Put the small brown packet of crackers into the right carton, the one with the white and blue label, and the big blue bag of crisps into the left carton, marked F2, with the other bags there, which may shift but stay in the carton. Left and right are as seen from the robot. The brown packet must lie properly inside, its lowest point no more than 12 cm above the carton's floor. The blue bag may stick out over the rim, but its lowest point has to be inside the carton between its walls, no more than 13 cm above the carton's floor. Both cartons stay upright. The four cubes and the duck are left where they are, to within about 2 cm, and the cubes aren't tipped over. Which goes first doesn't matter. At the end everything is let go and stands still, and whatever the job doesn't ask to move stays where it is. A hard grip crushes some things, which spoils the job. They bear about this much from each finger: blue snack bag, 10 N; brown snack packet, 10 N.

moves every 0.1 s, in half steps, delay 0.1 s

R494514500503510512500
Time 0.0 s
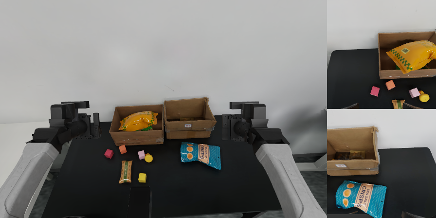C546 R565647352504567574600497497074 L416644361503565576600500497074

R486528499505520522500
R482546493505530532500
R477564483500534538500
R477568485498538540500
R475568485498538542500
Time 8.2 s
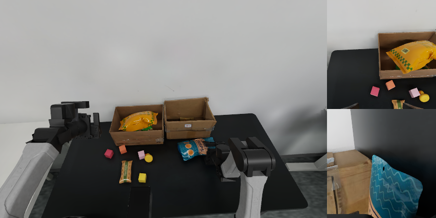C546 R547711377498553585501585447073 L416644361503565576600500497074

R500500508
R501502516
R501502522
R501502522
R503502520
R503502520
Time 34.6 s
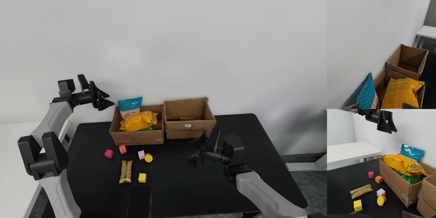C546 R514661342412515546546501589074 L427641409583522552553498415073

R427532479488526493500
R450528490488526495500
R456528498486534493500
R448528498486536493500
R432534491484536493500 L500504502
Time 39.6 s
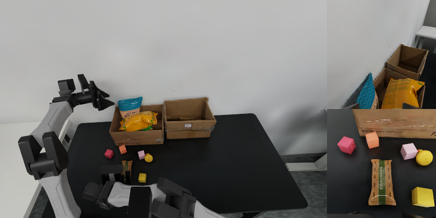C546 R437708326498565576600498505074 L427641409583522551553498415073

hold
hold
R503514520
R504524540
R507536556500498498500
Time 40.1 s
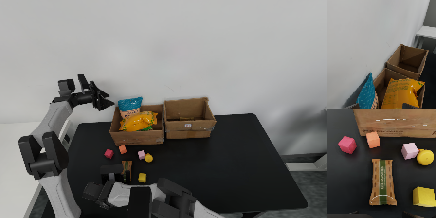C546 R436709328496565576600501504074 L427641409583522551553498415073

R515540557500496492500
R514530537500494490500
R509528526500492490500
R501524520500492494500
R501522518500492496500
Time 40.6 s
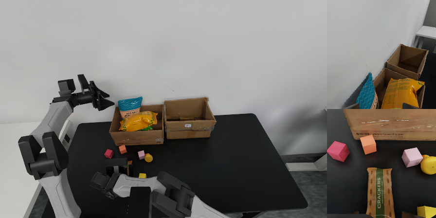C546 R438715337497565576600500504074 L427641409583522551553498415073

R505520520500494496500
R505518518500496494500
R507520516500496494500
R505522514500496494500
R502514510
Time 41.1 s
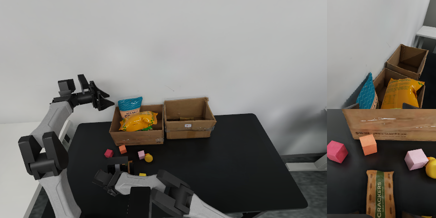C546 R438719340497565576600499505074 L427641409583522551553498415073

R500506506
R496502506
R494500504502496500495
R496502504502498500495
R498504502502498498495
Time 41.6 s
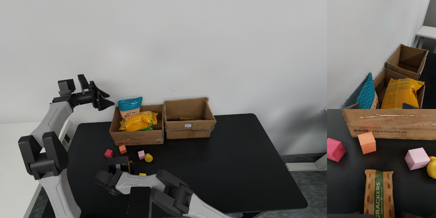C546 R438720341497565576600498505067 L427641409583522551553498415073

R498504502502498498495
R498504502502498500495
R498502502502498500495
R498500502502498500495
R500502502502498498495
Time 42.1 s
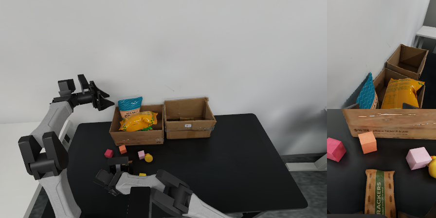C546 R438720341497565576600499505054 L427641409583522551553498415073

R502504502502498498495
R500504502502498498495
R502504502502498496495
R504504500502498496495
R504504502502498496495
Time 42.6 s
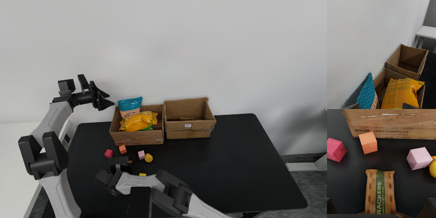C546 R438720341497565576600499505048 L427641409583522551553498415073

R502502502502498498495
R504502500500498498495
R506504500500500498495
R506504500500500498508
R506504500
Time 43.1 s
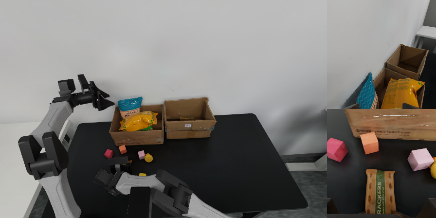C546 R437720341496565576600499507047 L427641409583522551553498415073

R506504500
R506504500
R506502500
R504502500
R504500500
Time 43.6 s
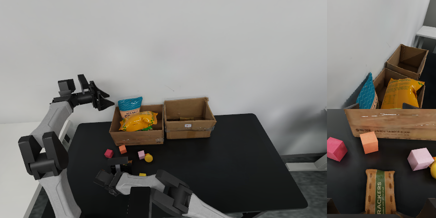C546 R438721341496565576600498507048 L427641409583522551553498415073

hold
R504462500
R506424500
R522394505
R529368517502500508500
R551354528505502514500
R570350533507500516500
R582358534507500516500
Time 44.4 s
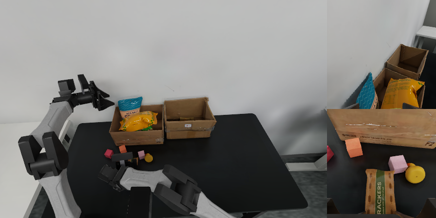C546 R452708343502566575600492505048 L427641409583522551553498415073

R590372532505498512500
R575390525502496510500
R563402521502494510500
R551410518505494512500
R527428511503494512500
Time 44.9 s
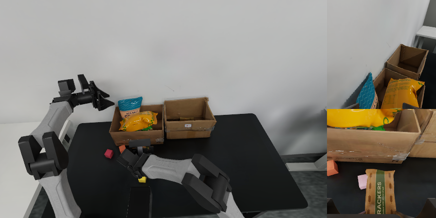C546 R472693349503565576600493503048 L427641409583522551553498415073

R531428513504494510500
R537428516505494512500
R555422522504496510500
R533426521505496512500
R533426523507496512500
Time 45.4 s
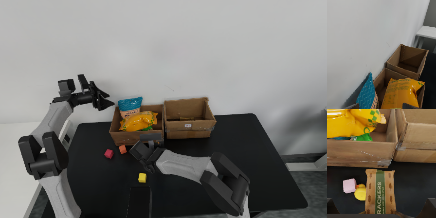C546 R484686352503566575600493502048 L427641409583522551553498415073

R537430520505494512500
R553430524504494510500
R535434522504494510500
R533434523506494510500
R539436522506492510500
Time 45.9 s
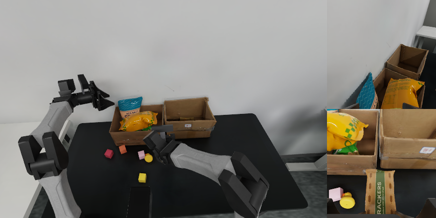C546 R494680357503566575600494501048 L427641409583522551553498415073

R555434528506494510500
R537438524506494510500
R535438524506494510500
R537442526506492510500
R554440534506492510500
